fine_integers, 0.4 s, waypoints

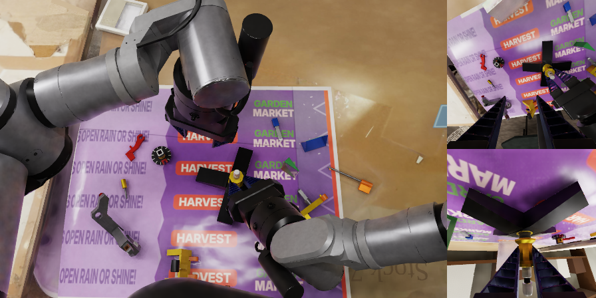R 372 13 59, 51 44 -74, -64 77 2, 22. L 393 94 223, 2 9 -100, -11 -99 -9, 55. Camera 153 -4 862, 34 7 -94, 21 -98 0
37209,1265,5939,-8198,22851,3411,2191,39348,9351,22295,-30468,1658,-242,5503

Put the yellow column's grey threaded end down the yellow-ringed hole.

37293,1293,5616,-8197,22806,3407,0,39366,9332,22284,-30467,1670,-259,5562
